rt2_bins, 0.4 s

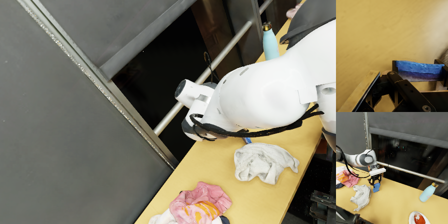R 638 -107 87, -29 -31 -91, -73 69 0, 56. Camera 310 365 743, 69 -44 -58, -72 -52 -46

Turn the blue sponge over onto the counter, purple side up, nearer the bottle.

0 127 119 146 133 117 121 207
